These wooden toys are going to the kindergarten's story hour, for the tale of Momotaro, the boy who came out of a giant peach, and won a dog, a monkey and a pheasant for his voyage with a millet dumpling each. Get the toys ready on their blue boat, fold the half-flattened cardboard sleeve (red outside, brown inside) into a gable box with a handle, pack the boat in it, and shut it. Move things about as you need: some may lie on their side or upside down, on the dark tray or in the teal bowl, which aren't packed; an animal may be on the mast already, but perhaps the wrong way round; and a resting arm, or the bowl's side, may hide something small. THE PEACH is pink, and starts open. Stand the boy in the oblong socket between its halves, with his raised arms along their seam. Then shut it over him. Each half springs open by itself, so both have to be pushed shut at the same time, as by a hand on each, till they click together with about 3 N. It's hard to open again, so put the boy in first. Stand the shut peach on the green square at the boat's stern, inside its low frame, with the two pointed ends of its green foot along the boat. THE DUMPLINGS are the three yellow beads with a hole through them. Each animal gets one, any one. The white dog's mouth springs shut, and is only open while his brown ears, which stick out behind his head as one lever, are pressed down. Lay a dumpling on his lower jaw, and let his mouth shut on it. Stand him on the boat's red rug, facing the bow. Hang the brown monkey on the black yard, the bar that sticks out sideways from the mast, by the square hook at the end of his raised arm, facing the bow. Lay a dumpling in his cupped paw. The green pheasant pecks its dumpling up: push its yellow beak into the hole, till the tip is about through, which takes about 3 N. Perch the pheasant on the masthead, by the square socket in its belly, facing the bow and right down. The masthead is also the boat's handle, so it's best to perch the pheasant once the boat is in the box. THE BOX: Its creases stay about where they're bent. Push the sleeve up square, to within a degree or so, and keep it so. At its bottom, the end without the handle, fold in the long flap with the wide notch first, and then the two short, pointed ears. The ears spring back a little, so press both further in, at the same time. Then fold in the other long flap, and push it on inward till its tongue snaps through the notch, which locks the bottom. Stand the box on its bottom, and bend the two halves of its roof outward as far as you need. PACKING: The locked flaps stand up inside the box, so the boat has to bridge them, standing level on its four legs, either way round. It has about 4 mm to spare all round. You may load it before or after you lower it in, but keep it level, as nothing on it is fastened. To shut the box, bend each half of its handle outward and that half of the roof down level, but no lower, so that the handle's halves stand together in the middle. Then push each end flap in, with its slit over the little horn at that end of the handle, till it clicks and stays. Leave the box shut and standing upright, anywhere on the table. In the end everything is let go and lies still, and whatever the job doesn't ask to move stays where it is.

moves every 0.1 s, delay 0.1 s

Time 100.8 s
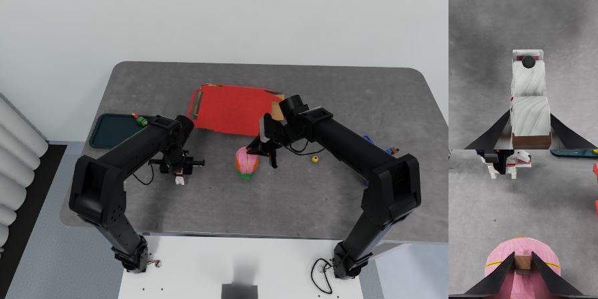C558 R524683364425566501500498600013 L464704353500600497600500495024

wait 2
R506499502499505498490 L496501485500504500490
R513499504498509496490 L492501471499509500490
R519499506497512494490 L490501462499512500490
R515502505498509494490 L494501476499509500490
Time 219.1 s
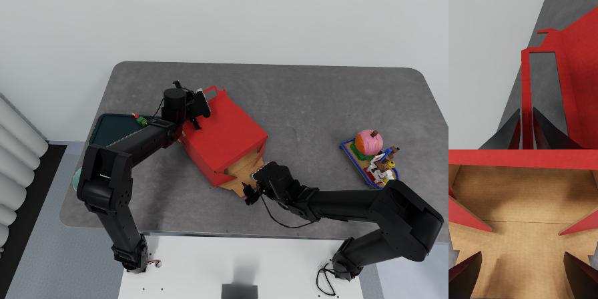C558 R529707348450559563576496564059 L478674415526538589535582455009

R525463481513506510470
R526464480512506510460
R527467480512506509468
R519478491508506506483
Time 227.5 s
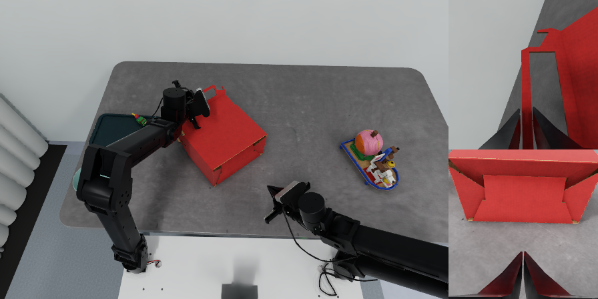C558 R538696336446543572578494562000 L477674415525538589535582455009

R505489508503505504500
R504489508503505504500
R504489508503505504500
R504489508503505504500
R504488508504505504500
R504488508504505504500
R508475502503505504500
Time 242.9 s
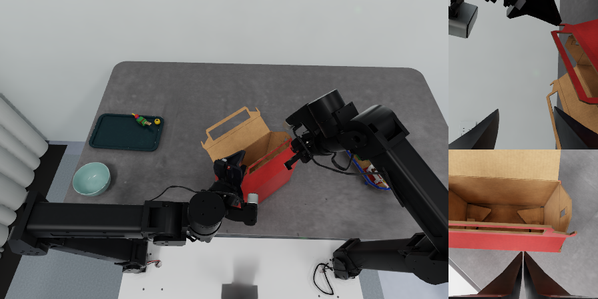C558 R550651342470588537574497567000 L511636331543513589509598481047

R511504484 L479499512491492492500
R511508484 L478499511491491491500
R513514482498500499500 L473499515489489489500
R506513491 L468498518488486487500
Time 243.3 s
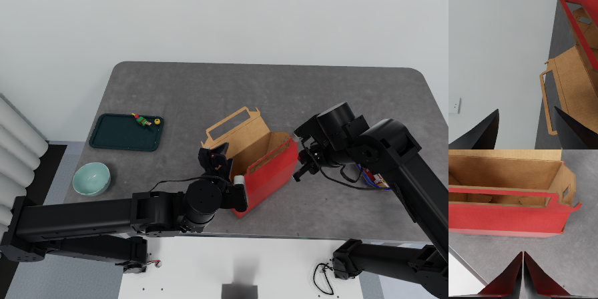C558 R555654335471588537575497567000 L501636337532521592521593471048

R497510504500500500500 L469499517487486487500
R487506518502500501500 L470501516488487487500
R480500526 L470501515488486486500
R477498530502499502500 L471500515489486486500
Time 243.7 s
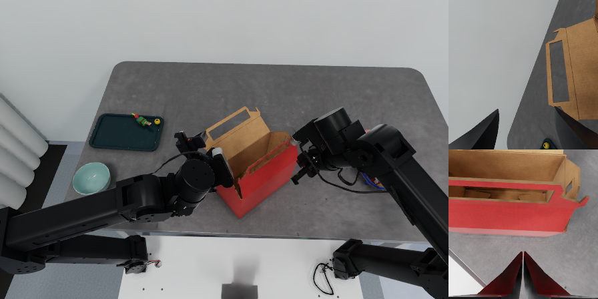C558 R551656340470588537575497566000 L489636344518532593540584464048

R478499530 L472500515490485486500
R487509518 L474501514490485486500
R495518507 L475500514490485486500
R504515494500500500500 L475500513491485486500
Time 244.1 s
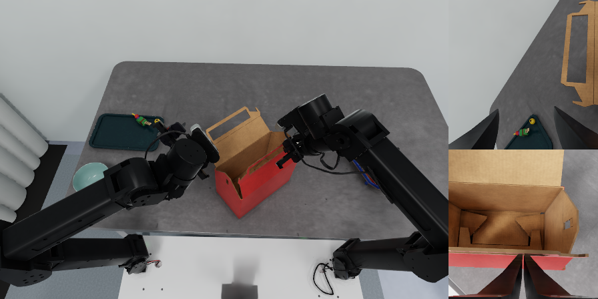C558 R546660348470588538575497566000 L478637351504542591559572464048

R509507488 L475500513492485487500
R512504484 L476500513492484487500
R512505483 L476500513493484486500
R511509483 L477500512494484486500
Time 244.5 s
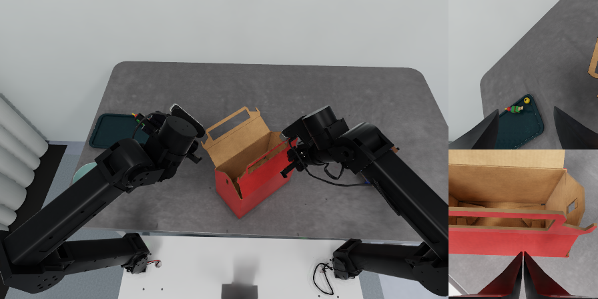C558 R550663342470587539575497566000 L468637357492552585576559472048

R511512484 L477500512494484487500
R508516488 L478501513495483487500
R506518491 L478503513495483487500
R503520495 L479505514496482487500
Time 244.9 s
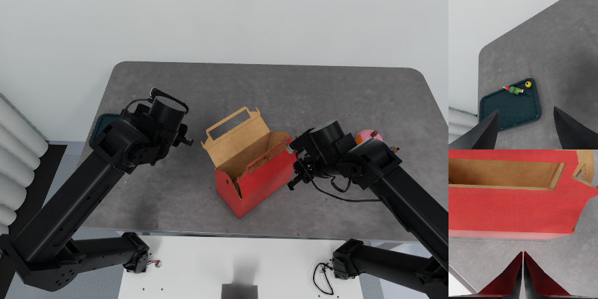C558 R554669337470587539575497566000 L459638362481560578588545486048

R501520498 L479507514496482487500
R499519500 L480511516496482488500
R498517501 L480514518496483488500
R498509501 L483519520497484488500
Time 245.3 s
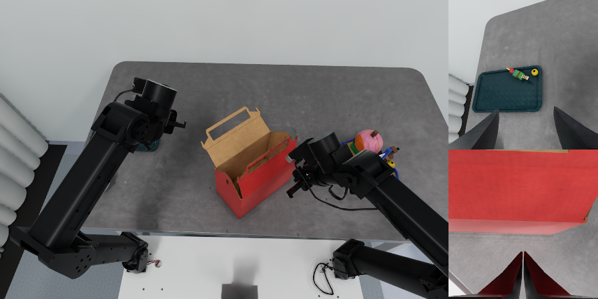C558 R554677337471587539576497565000 L450642369473568568594532506048

R498502501 L485523521498484489500
L490518518500488491500
R502493496 L491521518500489493500
R504486493 L491523520500489493500
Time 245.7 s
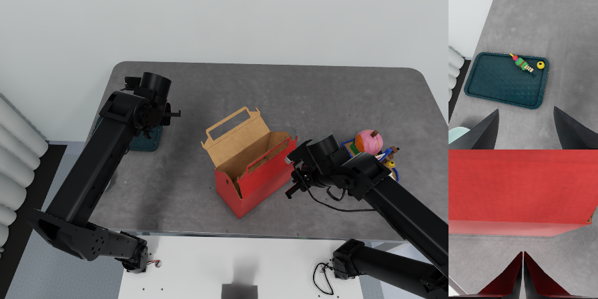C558 R554677337470587539576496565000 L445651376469574560595523521048

R506482491 L490528523499488492500
R504490492 L494517515500492494500
R504490491 L494516515501491495500
R505487490 L493521519501489495500
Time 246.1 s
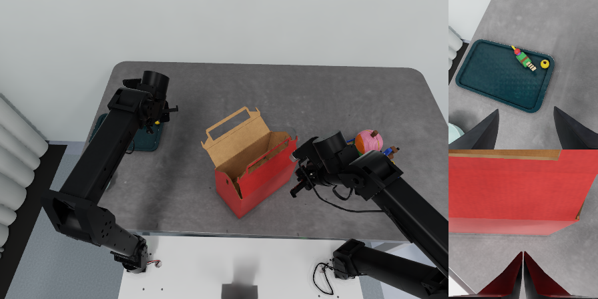C558 R556671335470587540576496565000 L442660382467577554593518532048

R506483490 L489529523500487494500
R504491492 L493518515501492495500
R502498494 L494516515501491495500
R501501496 L493521519501489495500
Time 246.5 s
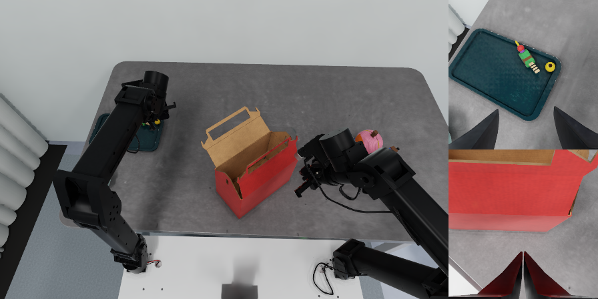C558 R557666334470587540576496565000 L438669388464580549589513544048

R500501497 L490526521500488494500
R500500497 L493516514501492496500
R500500497 L495510513502493496500
R500501497 L496510513502493497500
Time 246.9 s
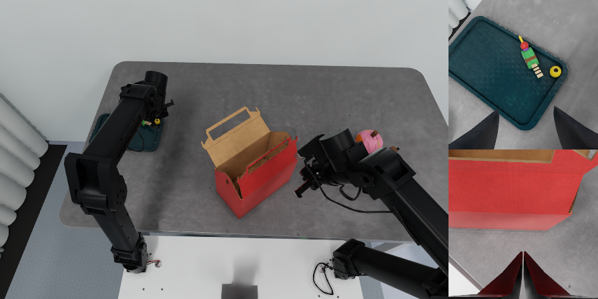C558 R557666333470587540576496565000 L436677394463582543584510554048

R500501497 L496512512501493497500
R500501497 L497510510500494498500
R500501497 L497506509501495498500
R500501497 L497505506501496498500
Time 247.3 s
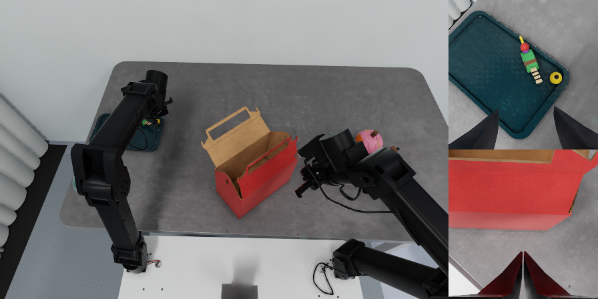C558 R557666333470587540576496565000 L434682397462584540580508560048

R500501497 L497505506501497498500
R500501498 L498505507501497499500
L498505507501497499500
L498504506501497499500
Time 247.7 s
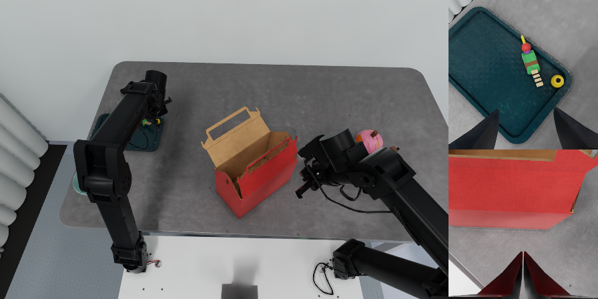C558 R557666333470587539575497566000 L433685399462584538578507562048

L499501505
L500500503
L500499502
L500499502
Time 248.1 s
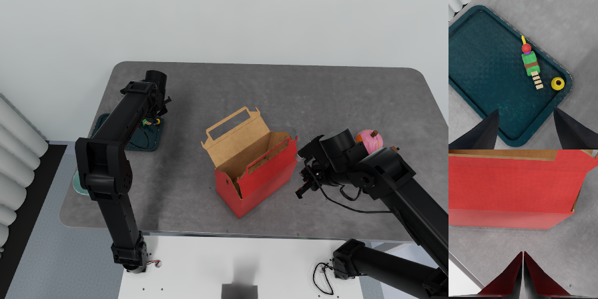C558 R557666333470587539575497566000 L433685399462584538577506563048

hold
hold
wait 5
L496512508499494498500
L491523516499489496500
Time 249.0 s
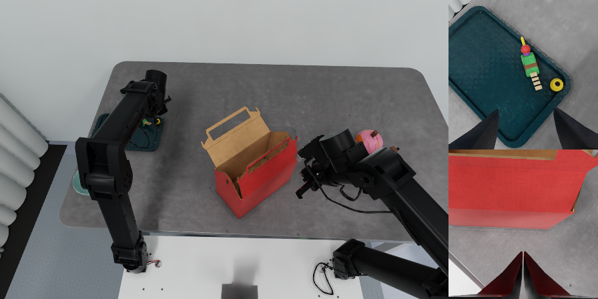C558 R557666333470587539575497566000 L433686401462584538576504565048

L489528516498488496500
L493518510499492497500
L496513508500493497500
L496513508499494497500
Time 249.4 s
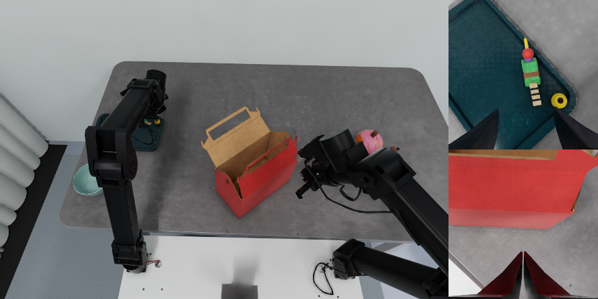C558 R557666333470587539575497566000 L430694407461586533567502574048

L495515507499494497500
L496513505498495498500
L497509504499496499500
L498508503499496499500
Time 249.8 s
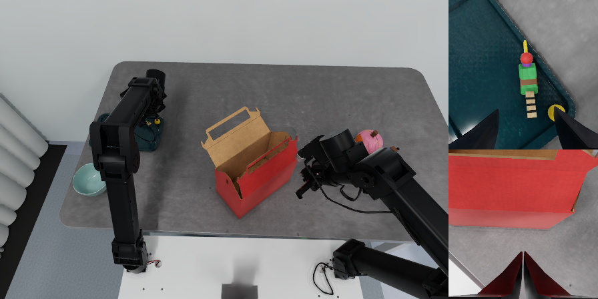C558 R557666333470587539575497566000 L428699410461587529562501578048

L497507502499497499500
L497507502499497499500
L497507502498497499500
L498507501498497499500
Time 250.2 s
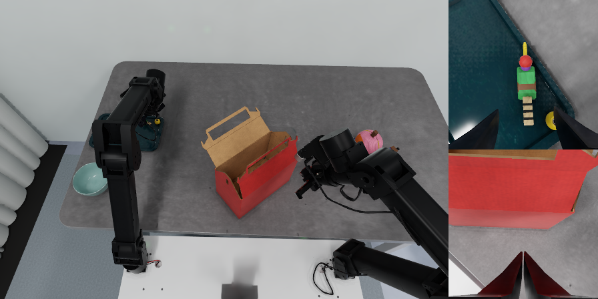C558 R557666333470587539575497566000 L427701412461588528559500581048

L499506499
L499503498
L500502498
L500502497
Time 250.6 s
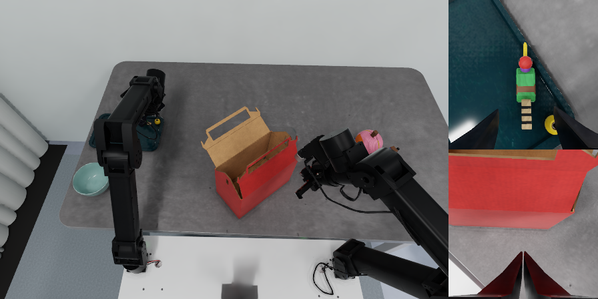C558 R557666333470587539575497566000 L427702412461588526557501582048

L500502497
L500502497
L500502498
L500502497
L500502498
L500502498
L500502498
L500502498
L500502498
L500502498
L500502498
L500502498
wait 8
R496486503500499500500 L497508503500501500494
R492472506499498500500 L494517507500501500494
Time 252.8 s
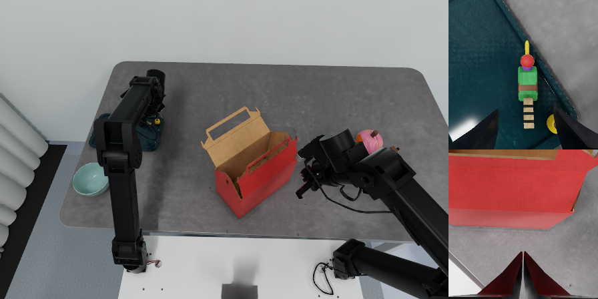C558 R557665333470587539575497566000 L427703412461589526557501582046

R490466507498497500500 L492521510
R488470507497497499500 L492518509
R487471510497497498500 L493514509
R487475511497498498500 L494512508
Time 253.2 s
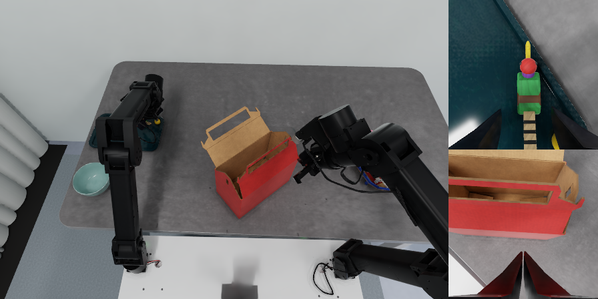C558 R552651338468587537573498568000 L423710414461589525557502582043

R484483516498499498500 L496510506
R480490521498499498500 L497507505
R482494522 L498505504
R482499524498500498500 L499503503
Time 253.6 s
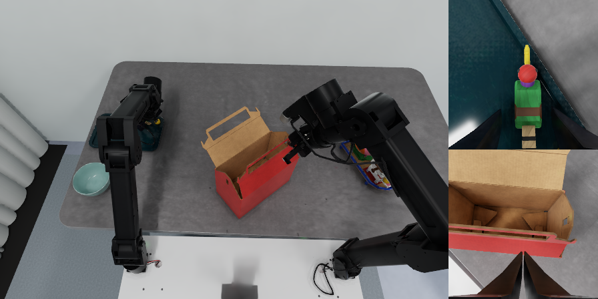C558 R545645346469588535571498570000 L422714416462589526557501582043

R480503526497500497500 L500501502
R485505520498500497500
R488513515497500497500 L500500502501501500468
R488517514496501496500 L500500502501501500468
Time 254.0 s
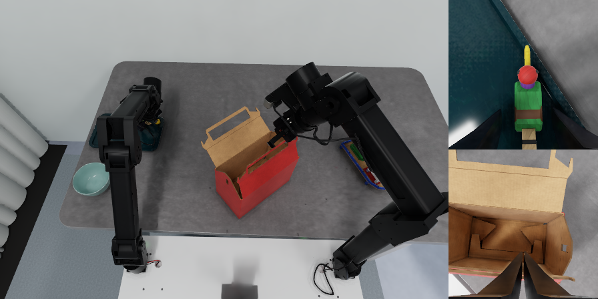C558 R539646354470590532571499570000 L422714416462589526558501582031

R493524508496501496500 L500499501500500500481
R500526499497501496500 L500498501500500500489
R508515491 L500499501501500500489
R511506487 L500499502501500500489
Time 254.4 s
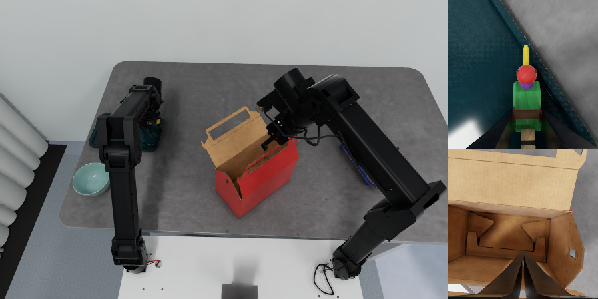C558 R538655354475593526571499570000 L422714416462589526558501582023

R515500483 L500498502
R517499482 L500498501
R518501481 L500486501
R519503480 L500474500500499499490
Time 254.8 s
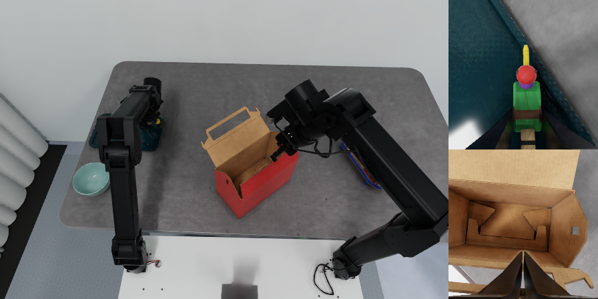C558 R544654347474592528571499570000 L422714416462589525558502581023

R518505479 L503473499500496492490
R518506479 L505478496500492486490
R517509481 L506487493500490483490
R516510482 L507492492499490482490
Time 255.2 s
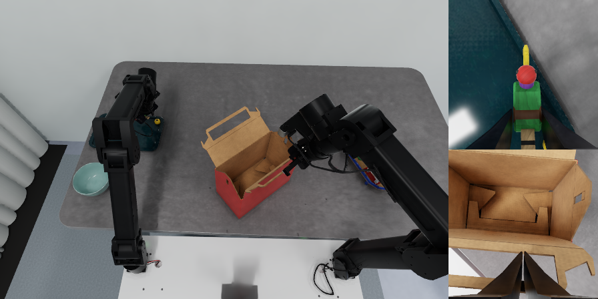C558 R551657338474593528572499570000 L423705415473593523551494586023

R515511483 L508494493499490481490
R514511484500500499500 L508493495499490481490
R508507491 L508494495499490482490
R503503498 L508495496499491482490
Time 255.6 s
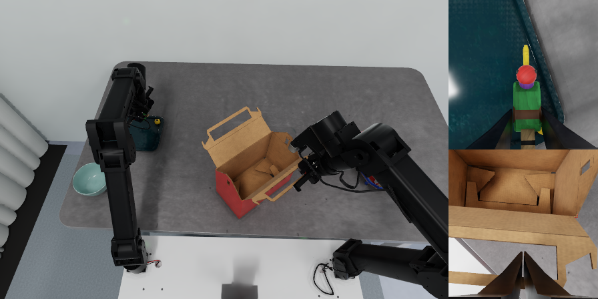C558 R556660332475593528572499570000 L425703413493598519537485591023

R492501512502501501500 L508494497499491481490
R484499524504501503500 L508494497499490481490
R479499531506500505500 L508495497498490481490
R478498531506500505500 L509495498498490482490
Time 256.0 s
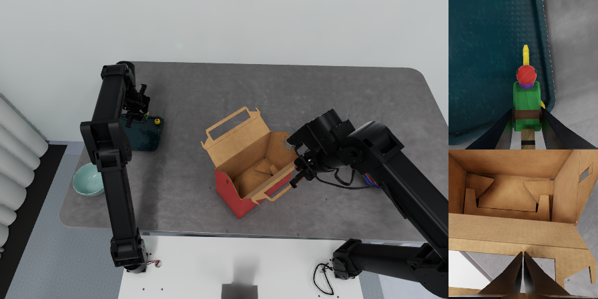C558 R551661338473591531572498569000 L428701413514597518521479595023

R486503519505500504500 L509495498499491482490
R494509508503500503500 L509494499499491482490
R503510496 L509493501499490481490
R507508490 L509494501499490481490
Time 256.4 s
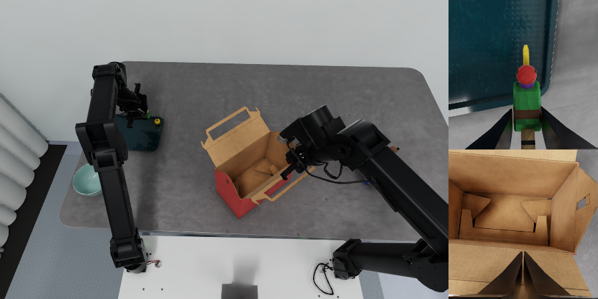C558 R549664342470589534572498569000 L430699412533592519504478597023

R509509488 L509494502499490481490
R509511488 L509493503499491481490
R508515491 L509494504499491481490
R506517493 L509494504499491481490
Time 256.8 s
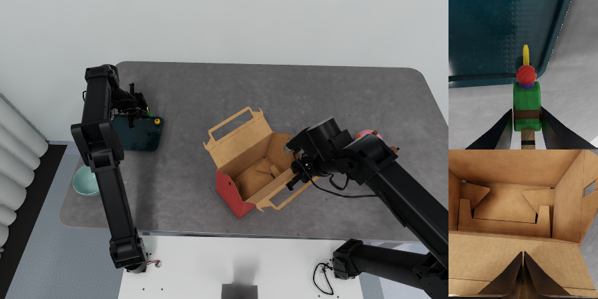C558 R553669337469589534572498569000 L432698413551583523487481597023

R502519497 L509493505499490481490
R500519499 L508493505499490481490
R499518502 L506493503500494487490
R498516503 L504493502501498494490
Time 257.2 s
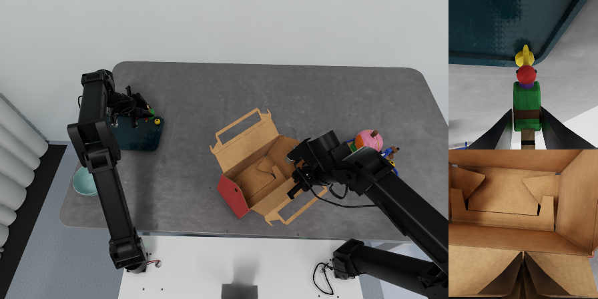C558 R554677335470589534572498569000 L434697414564572528472488595023

R498509502 L503494501
R498502502 L503495500
R502490498 L502495500
R504483495 L502495500
